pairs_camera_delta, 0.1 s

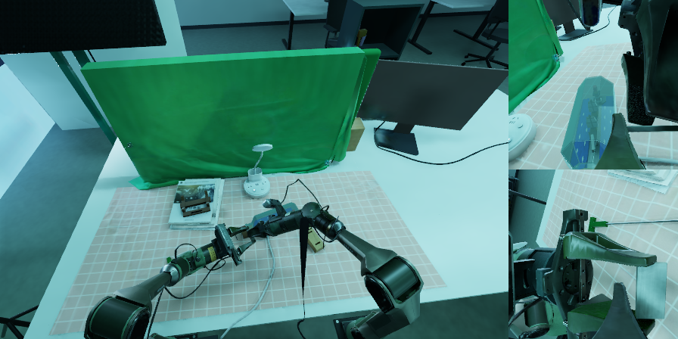R 2 222 768, -82 38 42, 51 19 84, 46. L -21 232 767, 86 -26 45, 46 77 -44, 45. Camera 916, -2 -66 -75

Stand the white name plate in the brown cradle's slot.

R: position x=+35 y=-7 z=-9 rotation rx=+0.8 ry=+2.0 rz=-1.1 grip=+1 | L: position x=-12 y=-14 z=+20 rotation rx=-2.1 ry=-4.5 rz=-2.6 grip=-5
